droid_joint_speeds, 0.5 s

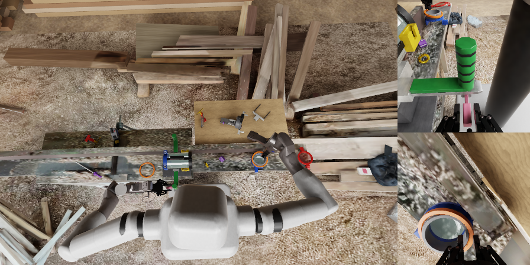R joints 19 69 -38 -100 -1 57 64, 336 -394 75, 0 0 -100, 78 -63 0, 15. L joints 39 63 11 -103 -21 -30 -53, 158 166 93, 0 -92 -40, -100 0 0, 21. Camera 55 -8 1349, 32 0 -95, -3 -100 -1

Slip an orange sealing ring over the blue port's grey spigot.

[0.10, 0.04, -0.15, -0.04, -0.21, -0.44, 0.08, 0.79, 0.00, 0.00, 0.00, 0.00, 0.00, 0.00, 0.00, 0.71]
